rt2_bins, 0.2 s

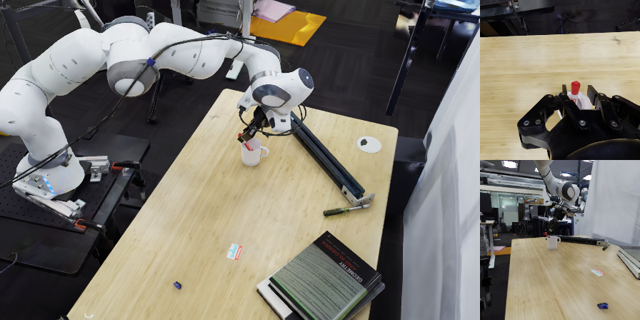R 542 291 115, -56 10 -83, 19 98 -1, 44. Camera 756 -743 1061, -15 69 -71, 98 21 0

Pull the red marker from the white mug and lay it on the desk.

0 127 128 126 128 128 128 128
